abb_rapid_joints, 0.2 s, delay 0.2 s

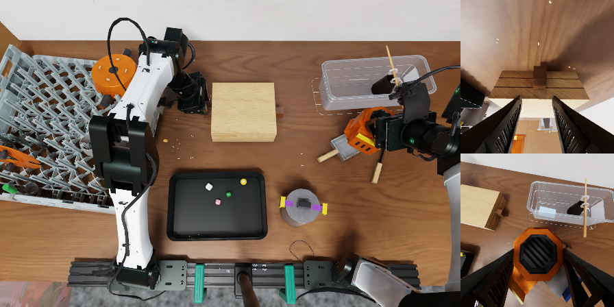R joints -19 77 67 -45 -21 -27, 344 -315 214, 62 15 -77, 23 -97 0, 68. L joints -9 135 119 -70 24 -99, 462 115 82, 1 -41 -91, 100 1 1, 44. Camera 64 35 789, 33 1 -94, 1 -100 0
T_ROB_R: MoveAbsJ [-19.0,77.3,67.1,-45.1,-20.8,-26.9], vmax, fine, tool0;
T_ROB_R: g_MoveTo 68.4;
T_ROB_L: MoveAbsJ [-8.9,134.8,119.1,-70.0,24.4,-99.4], vmax, fine, tool0;
T_ROB_L: g_MoveTo 43.5;

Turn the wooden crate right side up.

T_ROB_R: g_MoveTo 27.4;
T_ROB_L: MoveAbsJ [-9.9,136.5,115.3,-64.7,20.3,-100.5], vmax, fine, tool0;
T_ROB_L: g_MoveTo 44.7;
